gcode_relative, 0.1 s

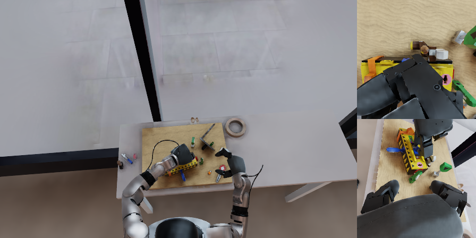R 308 -181 149, 30 75 -59, 90 -2 43, 55, tips -14 43 129, -15 107 126, -47 34 57. L 352 -26 90, 9 5 -99, 30 -95 -2, 11, tips 22 69 118, 26 86 123, 51 33 44. Camera -41 -21 1173, 49 0 -87, -3 -100 -2

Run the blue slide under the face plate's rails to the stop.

T1 G91 G1 X0.0 Y0.0 Z0.0 A0.0 B0.0 C0.0 S59.9
T2 G91 G1 X-0.9 Y2.4 Z0.0 A0.0 B0.0 C-0.2 S0.0
